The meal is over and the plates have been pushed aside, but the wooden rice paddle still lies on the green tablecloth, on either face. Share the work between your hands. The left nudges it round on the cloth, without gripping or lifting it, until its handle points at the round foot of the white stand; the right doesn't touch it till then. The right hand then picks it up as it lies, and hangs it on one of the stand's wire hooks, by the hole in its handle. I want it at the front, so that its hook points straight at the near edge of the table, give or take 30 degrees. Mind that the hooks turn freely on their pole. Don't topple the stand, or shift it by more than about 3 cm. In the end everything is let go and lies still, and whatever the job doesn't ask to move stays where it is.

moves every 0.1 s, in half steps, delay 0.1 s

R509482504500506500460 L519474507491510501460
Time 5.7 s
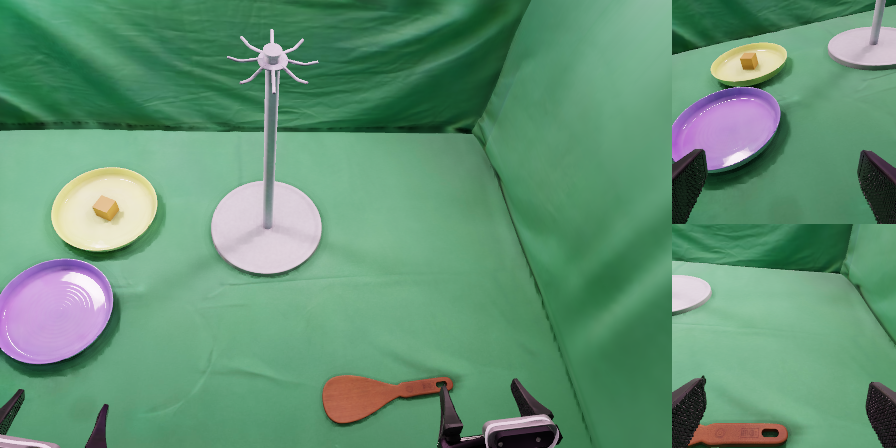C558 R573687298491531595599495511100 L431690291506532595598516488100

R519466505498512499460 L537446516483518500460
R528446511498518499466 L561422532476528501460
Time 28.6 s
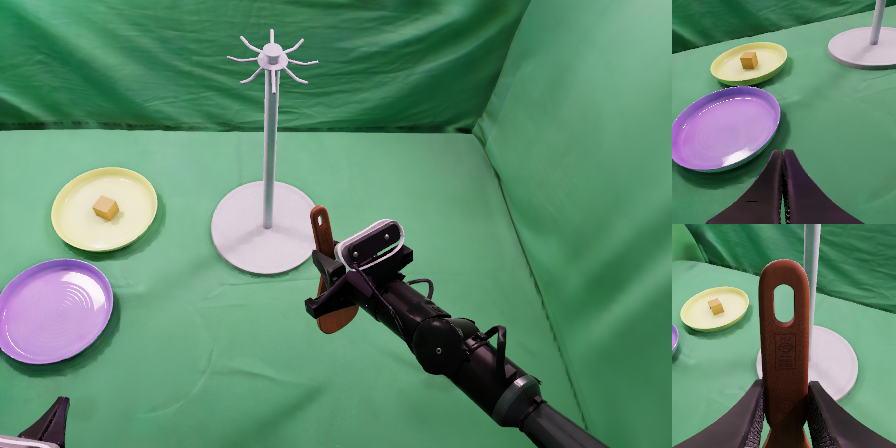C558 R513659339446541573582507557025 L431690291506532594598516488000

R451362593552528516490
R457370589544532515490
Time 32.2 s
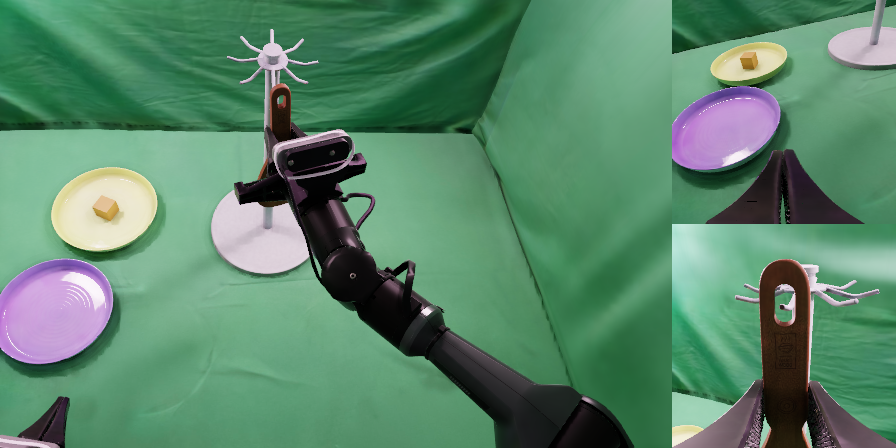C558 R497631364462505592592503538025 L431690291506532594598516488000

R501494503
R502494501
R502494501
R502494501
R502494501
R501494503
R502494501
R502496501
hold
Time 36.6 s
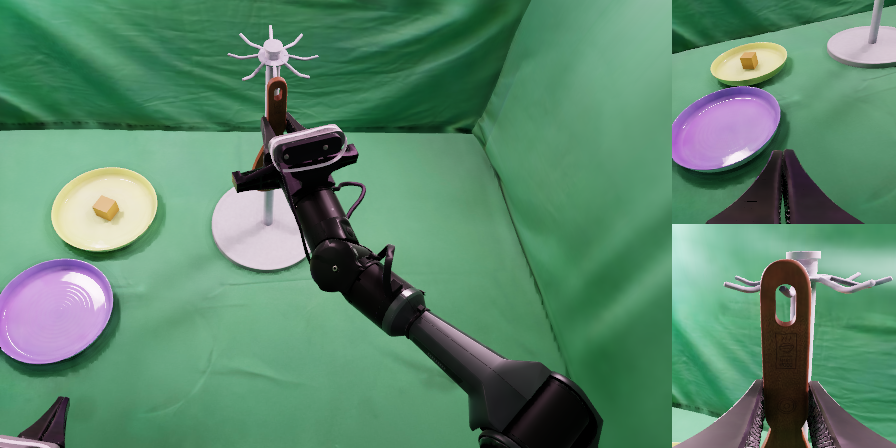C558 R495634371462499592592503538025 L431690291506532594598516488000

R498494499
R496496499
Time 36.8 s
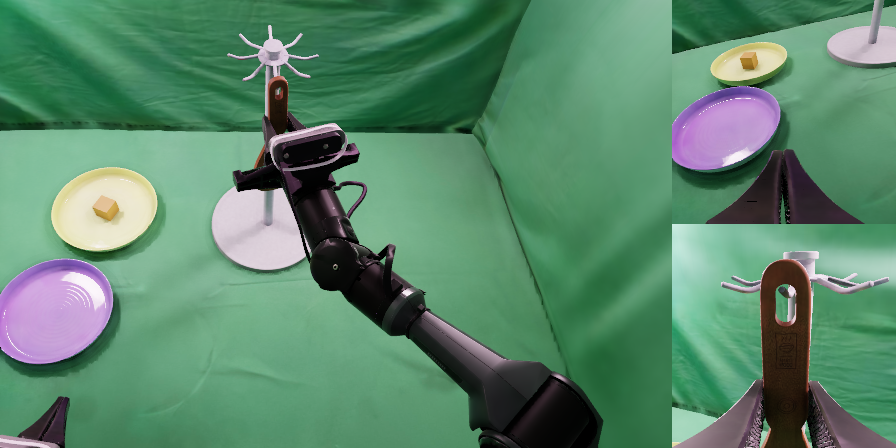C558 R496634371462500593593502538025 L431690291506532594598516488000

R494498498
R494498498
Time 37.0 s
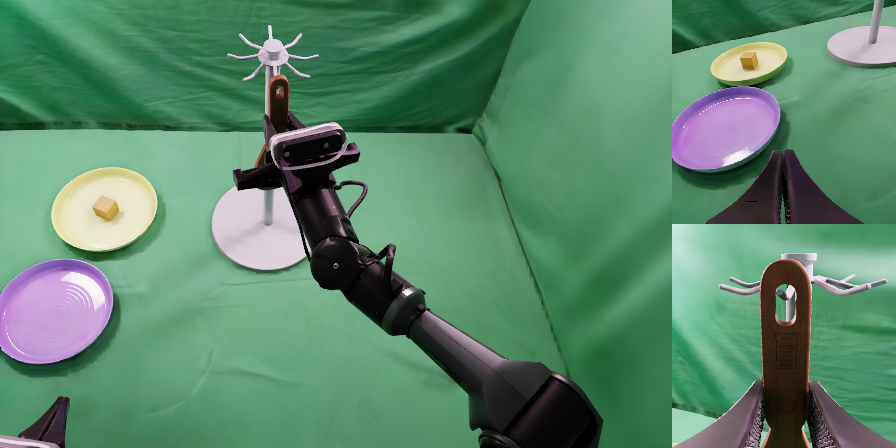C558 R496634371463500593593502537025 L431690291506532594598516488000

R497498501
R498498506
R497500507
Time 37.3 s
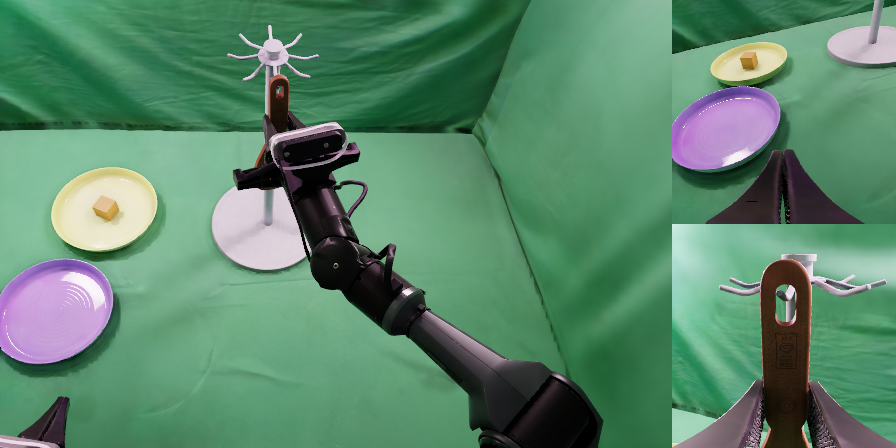C558 R496634371463500593593502537025 L431690291506532594598516488000

R498500510
R498502510
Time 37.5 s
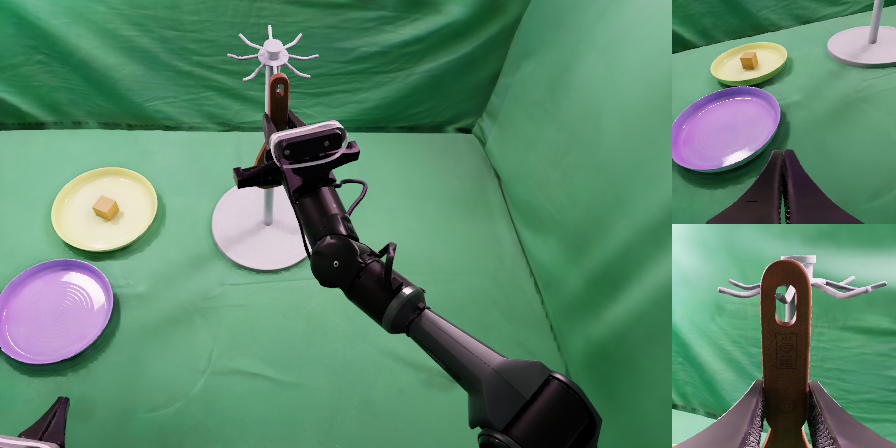C558 R496634372463500593593503537025 L431690291506532594598516488000

R498502510
R497500507
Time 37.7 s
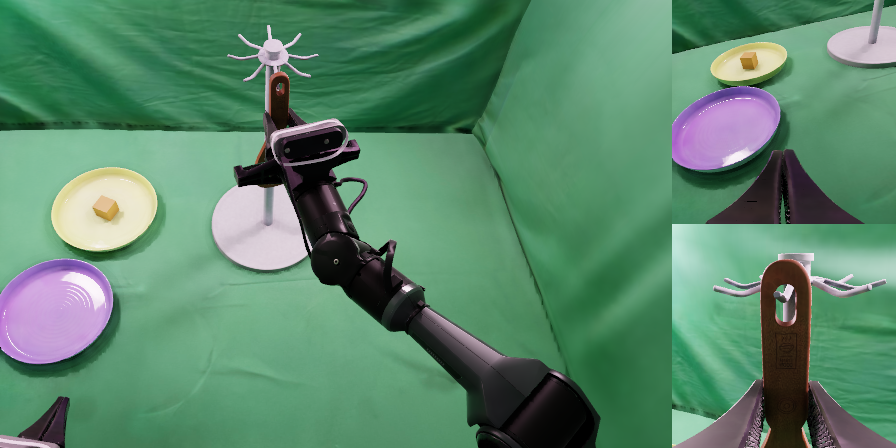C558 R496634373463500593593503537025 L431690291506532594598516488000

R497500503
R496498500
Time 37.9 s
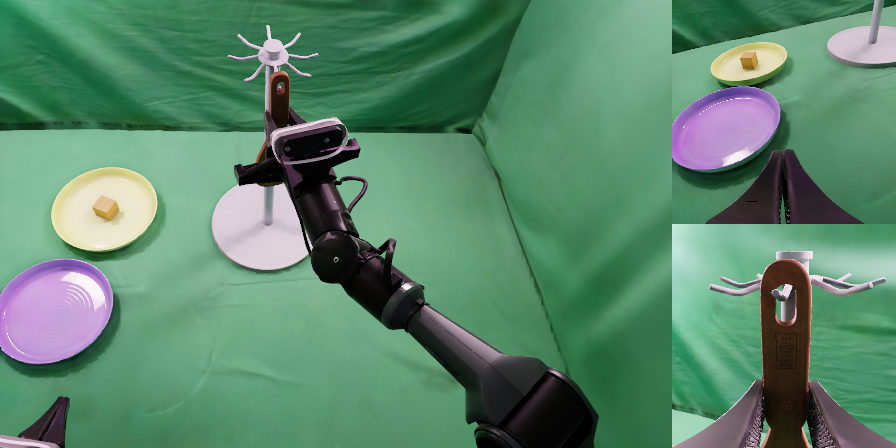C558 R496634373463500593593503537025 L431690291506532594598516488000

R496498500
R496498500
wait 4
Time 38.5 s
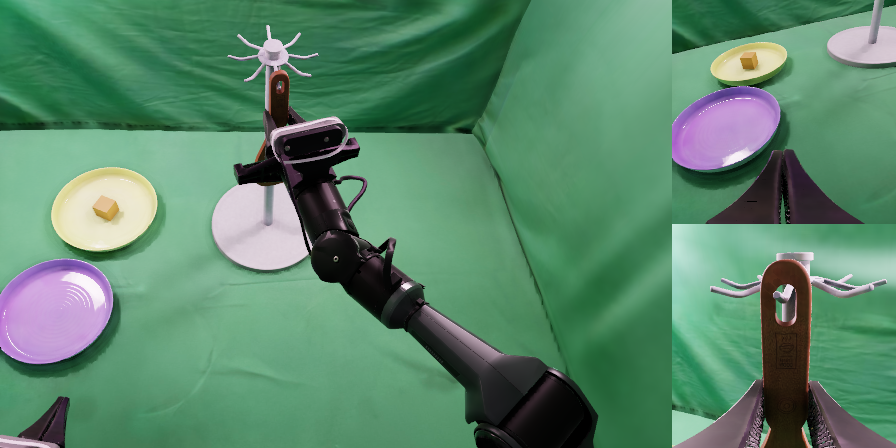C558 R496634374462500593593503538025 L431690291506532594598516488000

hold
hold
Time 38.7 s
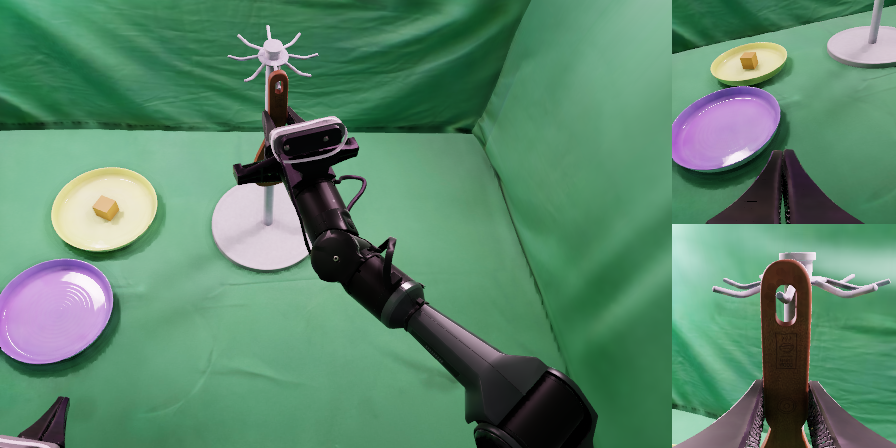C558 R495634373462500592592503538025 L431690291506532594598516488000

hold
R500506500
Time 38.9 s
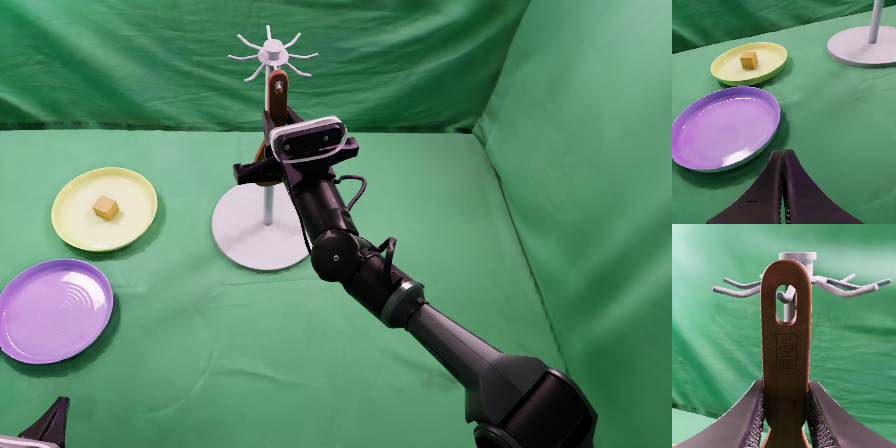C558 R495634374462500592592503538025 L431690291506532594598516488000

R500512500
R502512501500502500537
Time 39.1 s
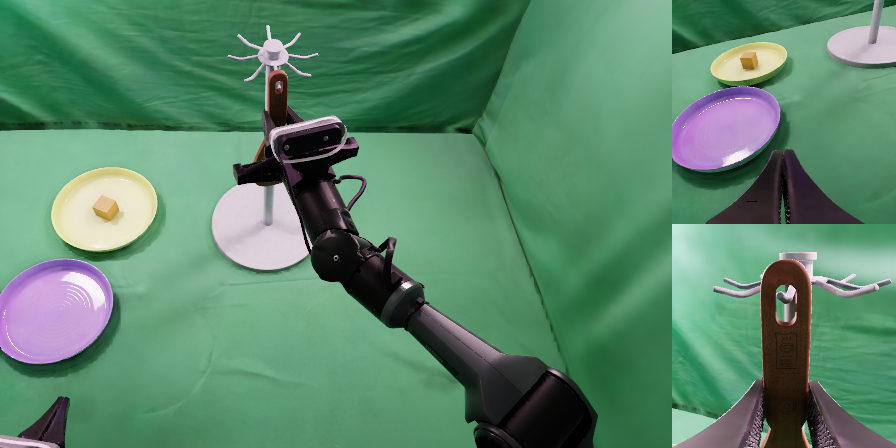C558 R495634374462500592592503538025 L431690291506532594598516488000

R502512501500502500537
R504510501500502500529
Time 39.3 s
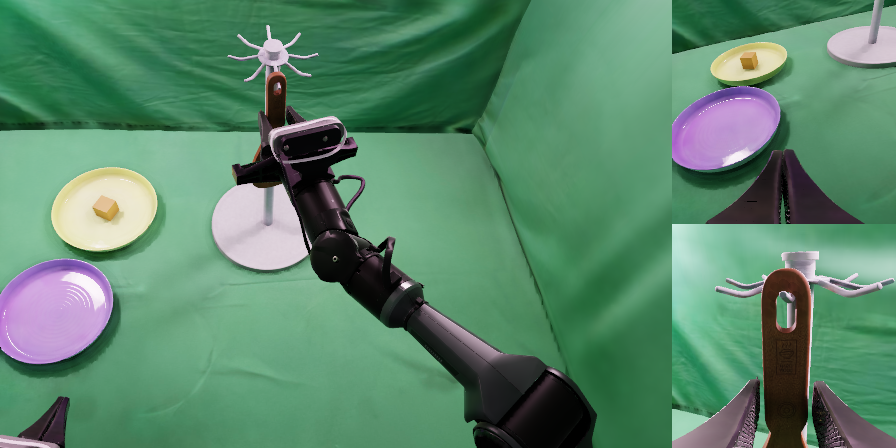C558 R495634374461500592592503539032 L431690291506532594598516488000

R504510500498502499509
R504512500
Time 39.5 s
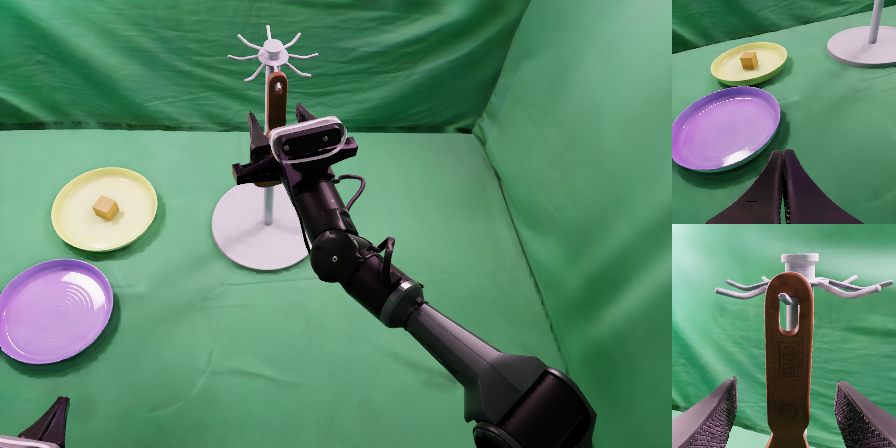C558 R495634374461499592592503539061 L431690291506532594598516488000

R504512501
R504512501
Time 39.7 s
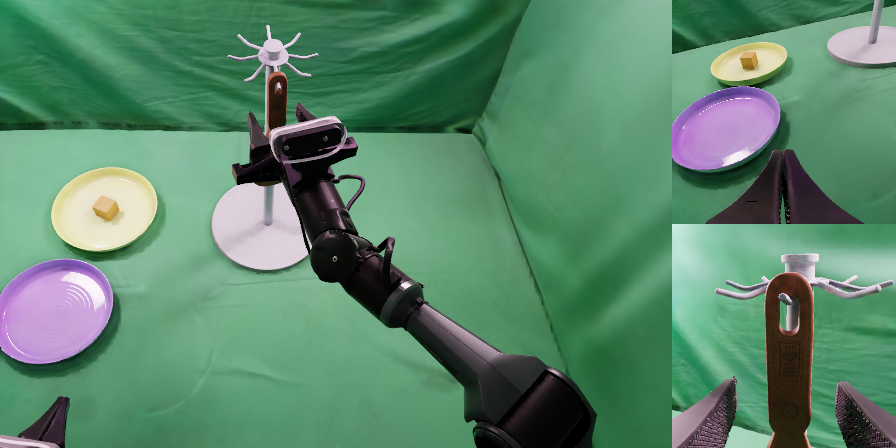C558 R495634374461499592592503539061 L431690291506532594598516488000

R509514482
R514514463
R524512437
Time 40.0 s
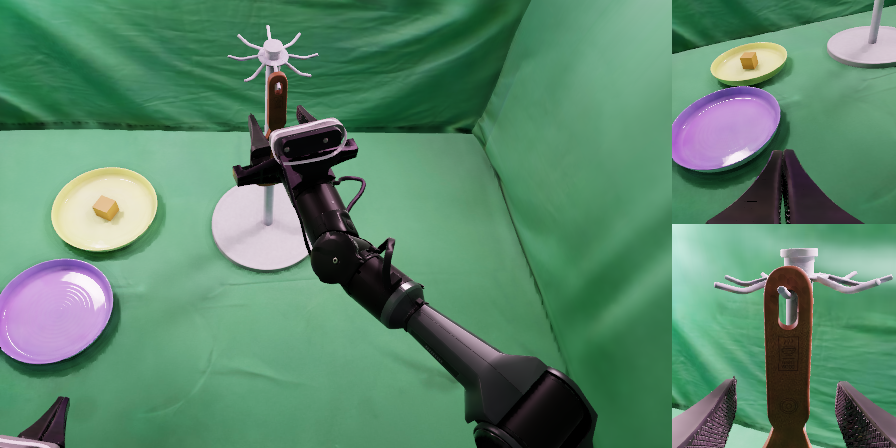C558 R495635373461500592592503539061 L431690291506532594598516488000

R532502416
R535498410
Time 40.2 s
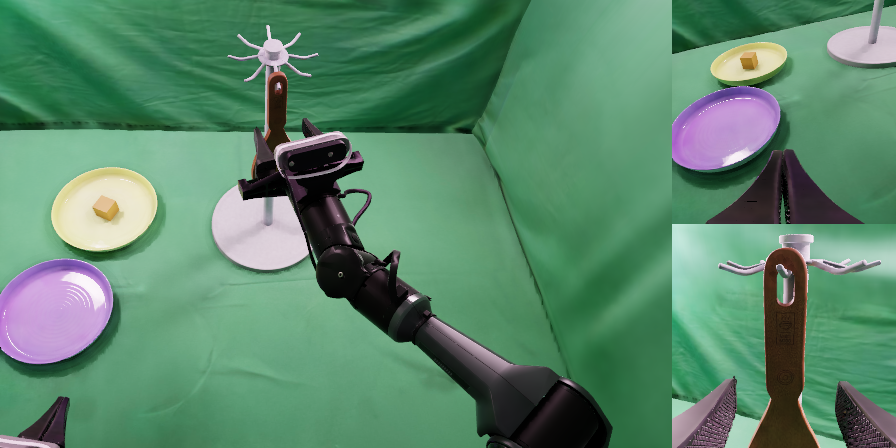C558 R498637368462502592592502538061 L431690291506532594598516488000

R535498415
R523498445
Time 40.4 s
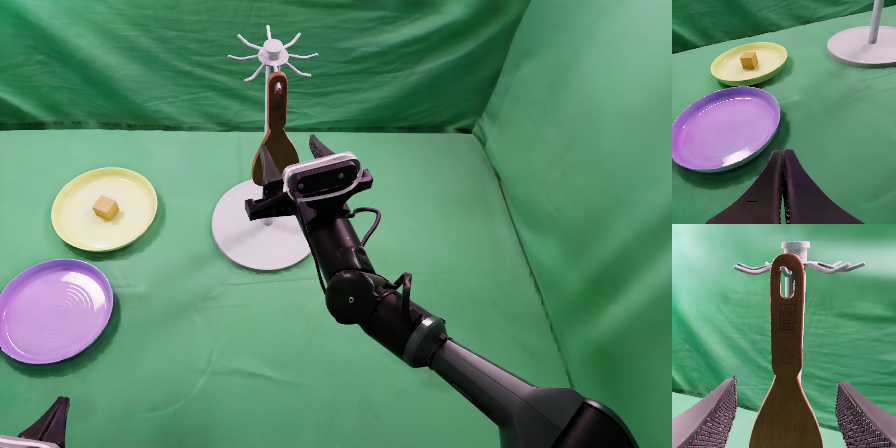C558 R500636362462502592592502538061 L431690291506532594598516488000

R513500471
R509502488
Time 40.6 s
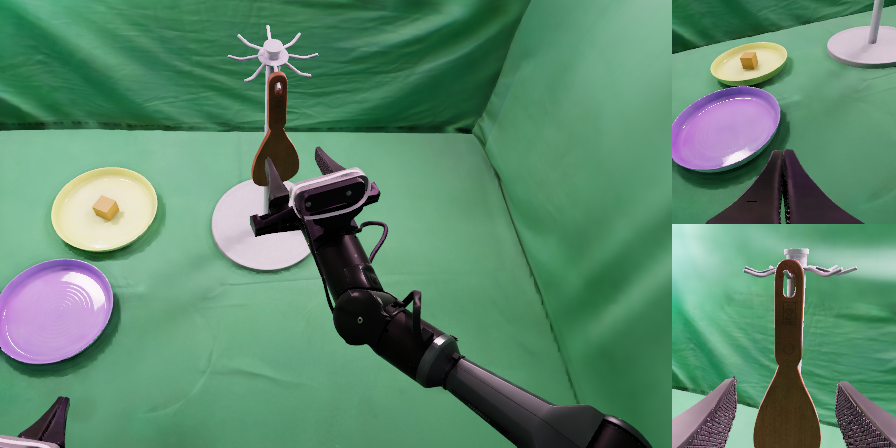C558 R502635356462500592592502538061 L431690291506532594598516488000

R507504494
R505502493
